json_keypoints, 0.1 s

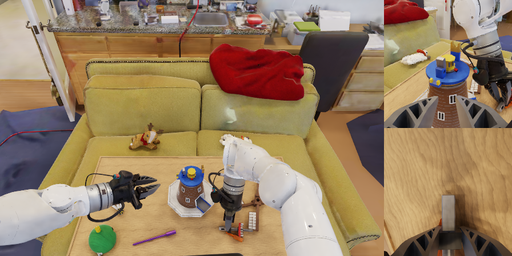R 415 -166 49, -45 8 -89, 84 -31 -45, 22. L 470 106 260, 44 -83 -34, -88 -47 0, 17. Camera -36 18 979, 73 -5 -68, -5 -100 2
{"right": {"points": [468.3, -176.2, 155.7, 397.1, -159.7, 58.2, 432.4, -172.6, 39.3]}, "left": {"points": [416.9, 206.0, 300.8, 453.7, 97.6, 260.4, 486.6, 115.2, 260.4]}}

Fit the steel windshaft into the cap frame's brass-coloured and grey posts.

{"right": {"points": [469.0, -176.1, 159.4, 407.5, -162.3, 56.8, 424.3, -168.5, 47.8]}, "left": {"points": [417.0, 206.0, 301.2, 454.0, 97.7, 260.6, 486.6, 115.1, 260.5]}}
